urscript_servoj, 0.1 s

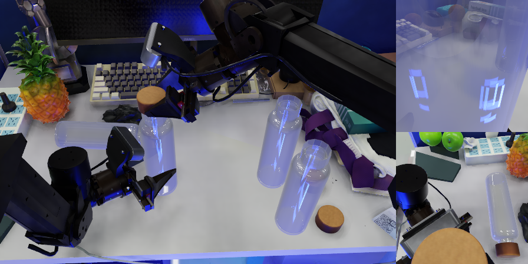R joints 30 128 126 -47 -40 -35, 426 78 232, 10 81 -58, 99 -14 -3, 49. L joints -12 125 48 65 49 10, 423 80 71, 47 -87 -13, -88 -47 1, 63. Camera -25 56 625, 69 -8 -72, -11 -99 0
servoj([0.5308, 2.2283, 2.2035, -0.8227, -0.6943, -0.6100]) # right
rq_move(112) # right
servoj([-0.2015, 2.1840, 0.8342, 1.1364, 0.8577, 0.1756]) # left
rq_move(73) # left

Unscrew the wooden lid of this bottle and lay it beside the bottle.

servoj([0.5335, 2.2163, 2.2674, -0.8704, -0.6837, -0.5810]) # right
rq_move(232) # right
servoj([-0.2048, 2.1846, 0.8342, 1.1333, 0.8578, 0.1719]) # left
rq_move(191) # left
